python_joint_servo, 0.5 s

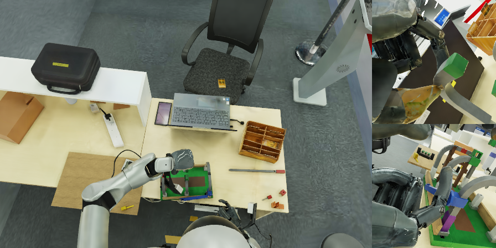R joints 9 -17 33 -103 -57 -7 -7, 270 -115 167, 45 76 47, 76 -5 -65, 35, tips 26 107 127, 18 148 136, 2 107 74, -19 110 78, -39 109 74. L joints -69 18 -73 -80 -71 -13 -26, 448 50 192, 50 0 -87, -25 96 -14, 11, tips 56 -119 109, 56 -139 128, 28 -105 68, 7 -114 72, -12 -119 68. Camera 74 43 1320, 46 1 -89, 5 -100 1
right.servo_j([0.156, -0.305, 0.582, -1.797, -0.986, -0.128, -0.119])
right.gripper.move(0.035)
right.move_thumb(0.026, 0.107, 0.127)
right.move_index(0.018, 0.148, 0.136)
right.move_middle(0.002, 0.107, 0.074)
right.move_ring(-0.019, 0.110, 0.078)
right.move_little(-0.039, 0.109, 0.074)
left.servo_j([-1.201, 0.323, -1.266, -1.394, -1.235, -0.232, -0.456])
left.gripper.move(0.011)
left.move_thumb(0.056, -0.119, 0.109)
left.move_index(0.056, -0.139, 0.128)
left.move_middle(0.028, -0.105, 0.068)
left.move_ring(0.007, -0.114, 0.072)
left.move_little(-0.012, -0.119, 0.068)

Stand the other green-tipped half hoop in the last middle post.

right.gripper.move(0.040)
left.servo_j([-1.205, 0.308, -1.307, -1.344, -1.248, -0.191, -0.451])
left.gripper.move(0.000)
left.move_thumb(0.056, -0.119, 0.110)
